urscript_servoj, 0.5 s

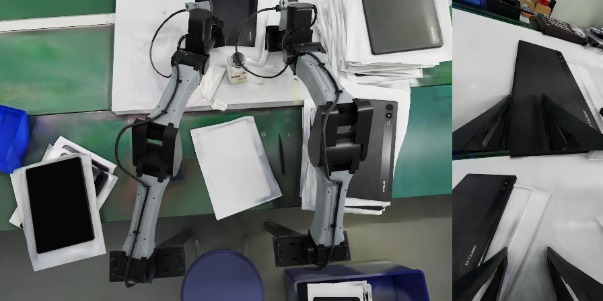R joints 2 144 115 -13 -3 2, 657 -204 46, 75 7 -66, 5 -100 -5, 59. L joints -19 162 142 -11 -1 -20, 693 -6 50, 82 -26 -50, -12 -95 30, 48. Camera 145 1 766, 20 -2 -98, -8 -100 0
servoj([0.0281, 2.5090, 2.0059, -0.2192, -0.0513, 0.0300]) # right
rq_move(101) # right
servoj([-0.3313, 2.8201, 2.4803, -0.1837, -0.0212, -0.3568]) # left
rq_move(129) # left

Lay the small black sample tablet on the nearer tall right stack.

servoj([0.0242, 2.5249, 2.0088, -0.1991, -0.0669, 0.0269]) # right
rq_move(98) # right
servoj([-0.3758, 2.8348, 2.5024, -0.2440, -0.0027, -0.4361]) # left
rq_move(132) # left
